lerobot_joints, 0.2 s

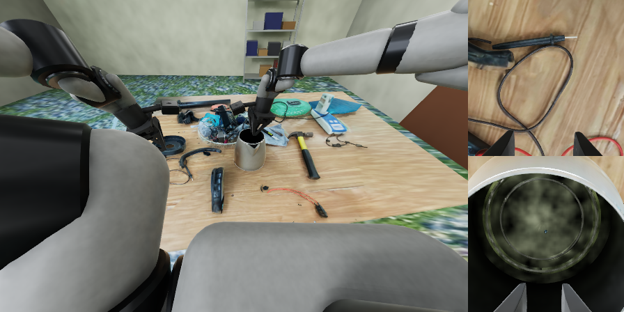R joints -96 31 -81 -92 29 31 -67, 491 -10 151, -4 18 -98, 97 26 0, 17. L joints -37 126 -19 -144 56 31 -57, 369 292 184, 11 -23 -97, -91 -42 0, 30. Torso joints 334. Base. Camera 64 59 449, 70 2 -71, 2 -100 -1
{"right_j1.pos": -95.7, "right_j2.pos": 30.7, "right_j3.pos": -81.3, "right_j4.pos": -91.5, "right_j5.pos": 29.4, "right_j6.pos": 31.0, "right_j7.pos": -66.8, "right_grip.pos": 19, "left_j1.pos": -37.4, "left_j2.pos": 126.4, "left_j3.pos": -18.7, "left_j4.pos": -144.1, "left_j5.pos": 55.6, "left_j6.pos": 30.8, "left_j7.pos": -56.6, "left_grip.pos": 33, "t1.pos": 333.9, "forward.pos": 0.0, "left.pos": 0.0, "turn_left.pos": 0.0}

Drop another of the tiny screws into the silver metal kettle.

{"right_j1.pos": -96.8, "right_j2.pos": 31.3, "right_j3.pos": -81.3, "right_j4.pos": -92.6, "right_j5.pos": 29.6, "right_j6.pos": 31.3, "right_j7.pos": -67.2, "right_grip.pos": 21, "left_j1.pos": -37.4, "left_j2.pos": 126.4, "left_j3.pos": -18.7, "left_j4.pos": -144.1, "left_j5.pos": 55.6, "left_j6.pos": 30.8, "left_j7.pos": -56.6, "left_grip.pos": 33, "t1.pos": 333.9, "forward.pos": 0.0, "left.pos": 0.0, "turn_left.pos": 0.0}
